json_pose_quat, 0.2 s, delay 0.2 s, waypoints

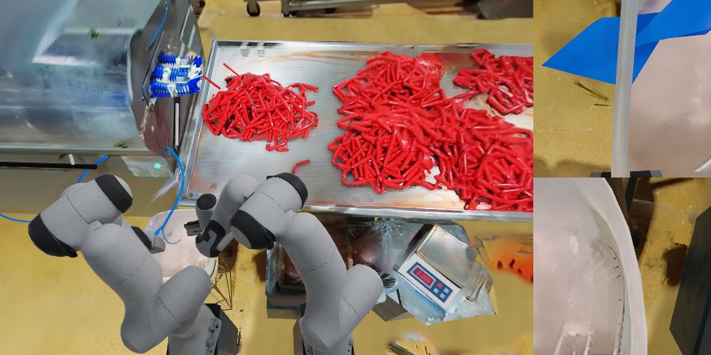R 352 200 -11, -1 8 -100, 18 -98 -8, 4. L 256 468 -14, -7 -10 -99, 17 -98 8, 4. Camera -149 -47 1242, 52 2 -85, 0 -100 -2
{"right": {"position": [0.352, 0.200, -0.011], "rotation": [0.040, -0.995, -0.092, -0.001], "gripper": 0.004}, "left": {"position": [0.256, 0.468, -0.014], "rotation": [0.045, 0.995, 0.082, -0.040], "gripper": 0.004}}

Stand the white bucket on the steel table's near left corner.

{"right": {"position": [0.351, 0.190, 0.096], "rotation": [0.041, -0.996, -0.080, 0.002], "gripper": 0.000}, "left": {"position": [0.245, 0.459, 0.095], "rotation": [0.036, 0.995, 0.087, -0.040], "gripper": 0.000}}
